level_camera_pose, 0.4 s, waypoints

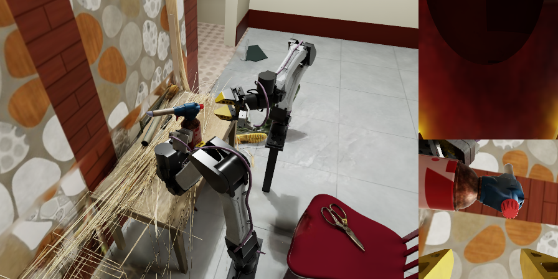R 30 594 822, -97 -2 -25, 6 -98 -18, 51. L -56 720 784, 48 1 88, 88 -2 -48, 65. Camera 1324, 0 67 74, 100 0 0
R508649455403498475506402482051 L486680446548501588588498452065

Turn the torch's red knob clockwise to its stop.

R507645453404495471509401486052 L487682445548502587587497452025
